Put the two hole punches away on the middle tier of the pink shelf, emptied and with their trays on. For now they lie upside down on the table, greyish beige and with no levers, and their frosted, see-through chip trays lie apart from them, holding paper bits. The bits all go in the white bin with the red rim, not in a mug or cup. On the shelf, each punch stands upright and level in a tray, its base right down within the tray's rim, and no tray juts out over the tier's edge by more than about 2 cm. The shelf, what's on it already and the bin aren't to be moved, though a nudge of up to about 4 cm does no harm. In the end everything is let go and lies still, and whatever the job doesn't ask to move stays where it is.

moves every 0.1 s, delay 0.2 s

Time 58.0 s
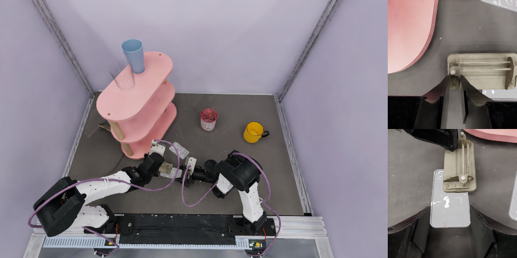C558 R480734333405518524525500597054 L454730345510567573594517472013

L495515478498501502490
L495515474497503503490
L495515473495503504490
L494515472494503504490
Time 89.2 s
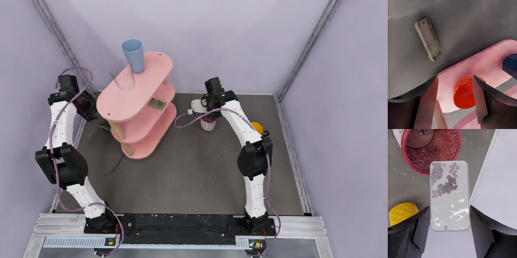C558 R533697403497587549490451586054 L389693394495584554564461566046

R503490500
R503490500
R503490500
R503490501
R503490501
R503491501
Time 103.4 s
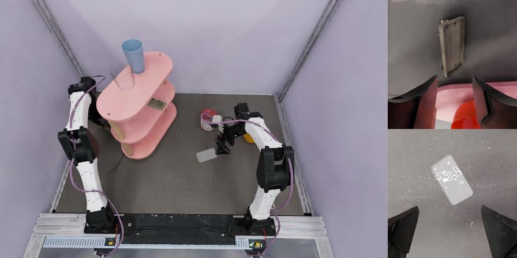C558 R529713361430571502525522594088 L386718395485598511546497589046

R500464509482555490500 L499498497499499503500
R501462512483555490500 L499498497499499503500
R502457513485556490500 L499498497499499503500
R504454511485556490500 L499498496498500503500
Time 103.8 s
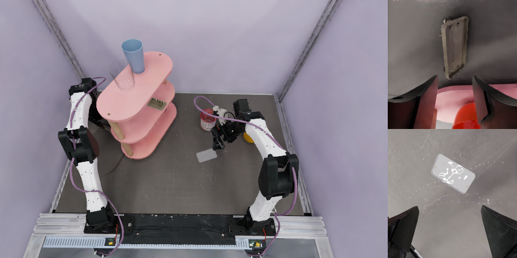C558 R530707361444582516568534565088 L386719394485598511546497589046

R505458508486553490500 L499498496498500503500
R505464505485550490500 L499498496498500503500
R504477503486542492500 L499498496498500503500
R504486501487536493500 L499498495498500503500
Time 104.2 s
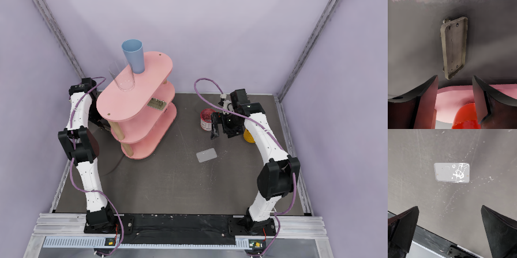C558 R531695365464589527593531521088 L386719395485598511546497589046

R503490499490528494500 L499498496
R502488500494522495500 L499498496
R500489502498515497500 L499498496
R499491503500509498500 L499498496
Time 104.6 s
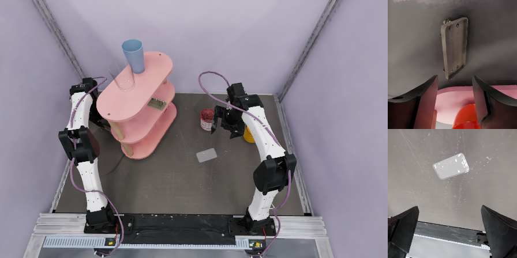C558 R532692365478595523596525487088 L386719395483598511546498589046

R498493504501506499500 L499498496
R497493506503504500500 L500498496
R496492507504503500500 L500498496
R496492508504502500500 L499498496
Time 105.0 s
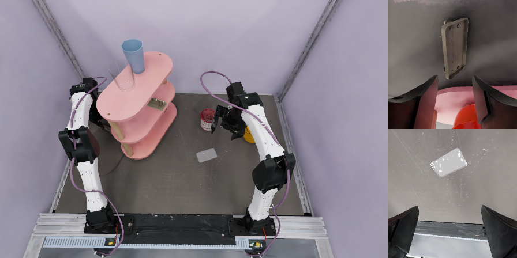C558 R533691363482596520595522478088 L386719395483598511546499589046

R496492508504502500500 L500498496
R496492508504502500500 L500498496
R496492508504502500500 L500498496
R496492508504502500500 L500498496
R496492508504502500500 L500498496
R496492508505502500500 L500498496
R496492509505502500500 L500498497
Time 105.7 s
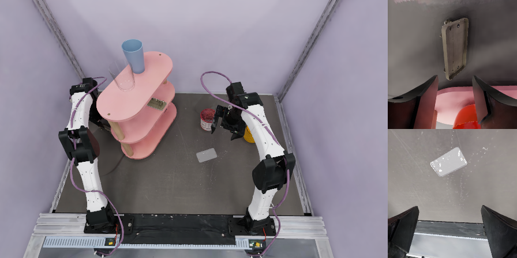C558 R533691363482596519595522477088 L386719394483598510546499589046

R496493508504501500500 L500498498
R497494507504501500500 L500498499
R497494507504501500500 L500498499
R497495506503501500500 L500498499
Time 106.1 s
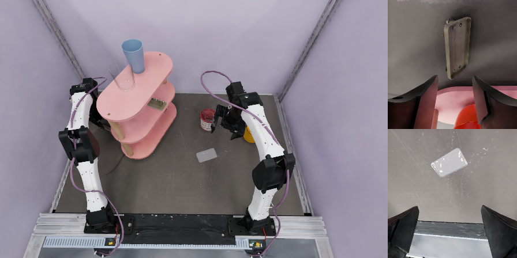C558 R533690364482596520595522477088 L386719394482598509546500589046

R497495506503501500500 L500498499
R497495506503501500500
R497496505503501500500 L500498499
R497496505503501500500 L500498499
R497496505503501500500 L500498499
R498496505503501500500 L500498499
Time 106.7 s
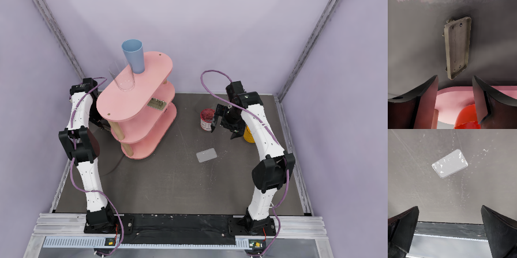C558 R533690364482596521595522477088 L386719394482598509546500589046

R498496505503501500500
R498496505503500500500
R498496505 L500507499
R498496505 L499515499
R498496505 L499514500
R498496505 L498511504
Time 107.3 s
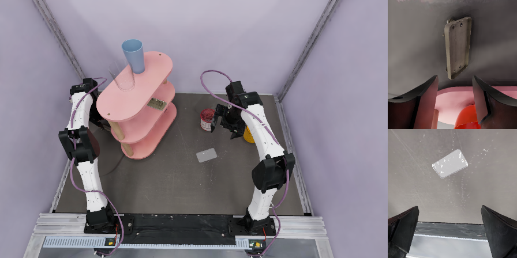C558 R533690364483596521595522476088 L386721393482598508546501589046

R498497504 L497507508505499501500
R499499503 L497509506504499500500
R499500503 L497507505504499500500
R499500503 L497504506505500501500
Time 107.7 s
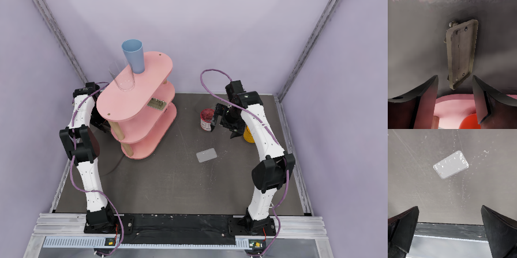C558 R532689365483596522595523477088 L386727392483598506546503589046

R499500503 L497504506505500501500
R499500503 L497501505504500500500
R499500503 L496497506505500501500
R499500503 L496498506505500501500
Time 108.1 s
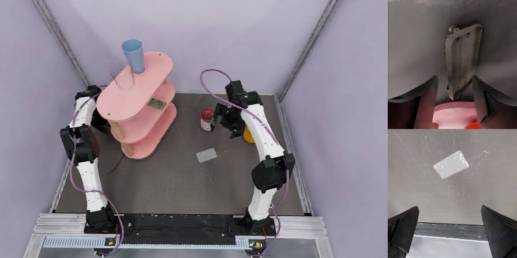C558 R532689365483596522595522477088 L386731392483598505546503589046

R499500502 L496498505504500500500
R499500502 L497497504504500500500
R499500502 L497495504504500500500
R500500502 L497495504503500500500
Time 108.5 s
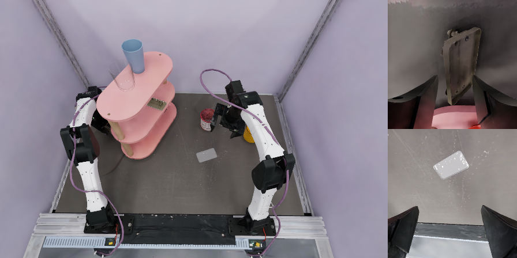C558 R532689365483596523595522477088 L386732392483598506546503589046

R500500502 L497494503503500500500
L497494503503500500500
L497494503503500500500
L497494503503500500500
L497494503503500500500
L497494503503500500500
L498494503
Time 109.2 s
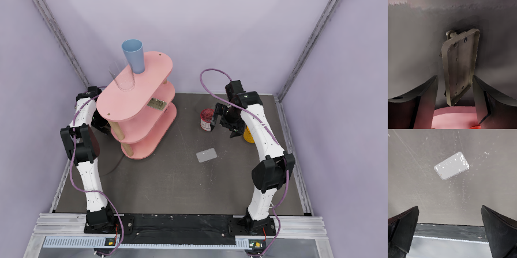C558 R532689365483596523595523477088 L386733393483598507546502589046

L499494502
L500495501
L500498500
hold
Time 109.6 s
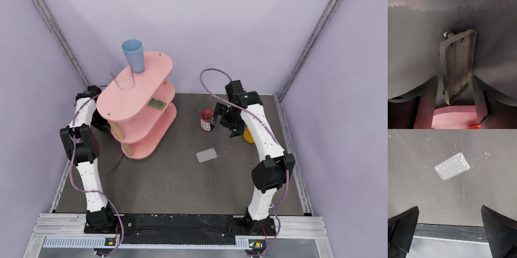C558 R532689365482596524595523477088 L386731394482598509546500589046

L500503499
L500503498
L500503498
L500503499
L500502499
hold
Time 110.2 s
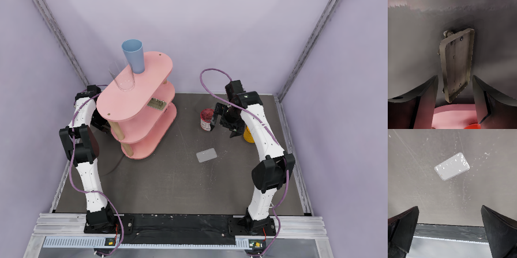C558 R532689365482596524595523477088 L386731394482598510546500589046

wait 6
L500502499500500500460
L500502499500500500460
L500502499500500500467
L500504497498500500494
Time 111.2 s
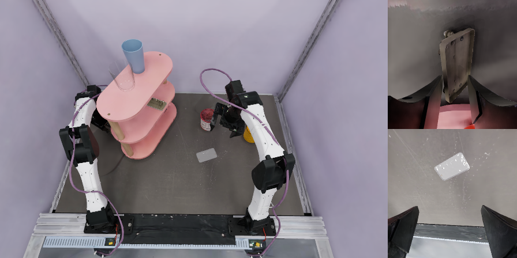C558 R532689365482596524595523477088 L386730394482598511546499589019

L500505495497499500500
L500505495497499500500
L500505495497499500500
L500505495497499500498
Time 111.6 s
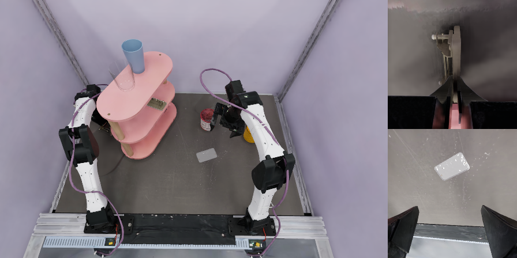C558 R532689365483596524595523477088 L386730395482598512546498589003

L500505495497500500498
L500504495
L500505496
L500504496
L500504496
L500504496
L500504497
L500504497
L500504497
L500504497
L500504497
L500504497
L499504497
L500504497
L500504497
L500504497
L500504497
L500504497
L499504497
L500504497
L500504497
L500504497
L500504497
L500504497
L499497497
L500489497
L499477497
L499466501
L498455493504508500498
L498451480506516499498
L501454456507527498498
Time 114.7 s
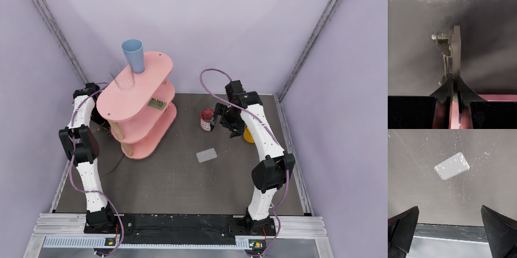C558 R532689365483596523595523477088 L387725393483598508547501588003

L502446446513535498498
L509445443521541500498
L515448449527544501498
L524457454530545504498
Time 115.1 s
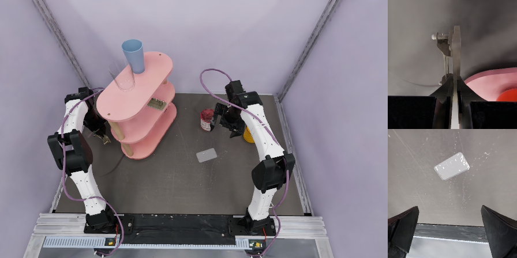C558 R532689365483596523595523477088 L387717373489599506565503576003

L529463458531545507498
L534468461533545510498
L538468462536545512498
L544474467537546514498
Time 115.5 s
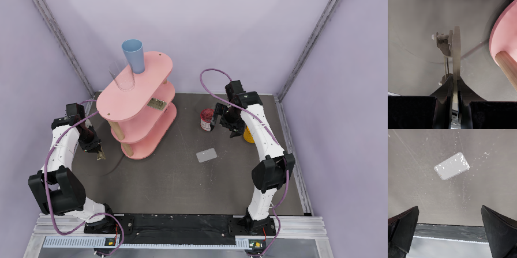C558 R532689365483596523595523477088 L394707349494596527589493546003

L549480470538547514498
L556489481535549514498
L560496489532549513498
L568493505527550512498
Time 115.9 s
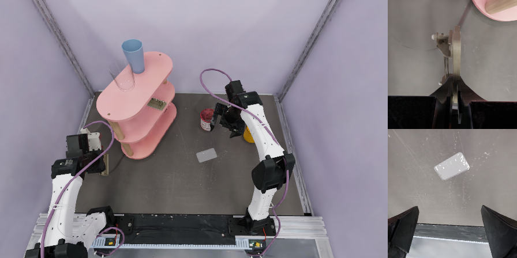C558 R532689365483596523595523477088 L407703329500584555600498503003

L572488516523547511498
L573479533524543513498
L573474545527540513498
L574473556531538514498
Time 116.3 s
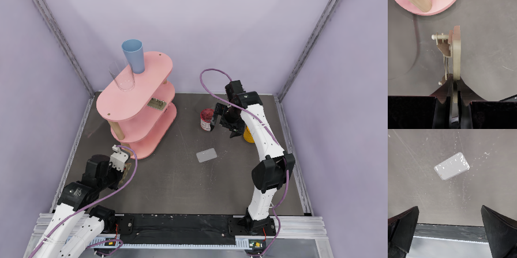C558 R532689365483596523595523477088 L427707322525575561585512449003

L577471561535538514498
L583466563539538513498
L590461562541540511498
R498493498501506499460 L595454560544539509498
